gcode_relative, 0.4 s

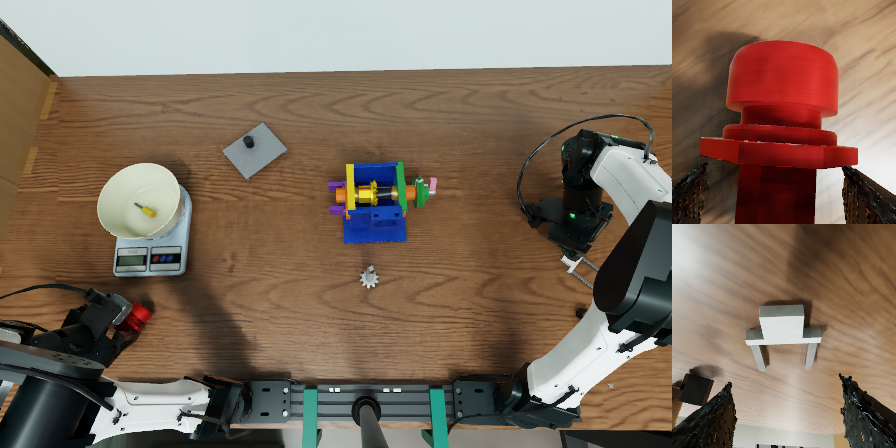R 284 -409 60, -35 -36 -87, 74 -68 -2, 48. L 131 489 33, 30 -22 -93, -57 -82 1, 55. Camera 68 33 799, 34 4 -94, 0 -100 -4

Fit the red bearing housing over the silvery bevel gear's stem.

T1 G91 G1 X0.0 Y0.0 Z0.0 A0.0 B0.0 C0.0 S47.9
T2 G91 G1 X0.0 Y-0.5 Z0.9 A-0.3 B0.1 C0.0 S0.0
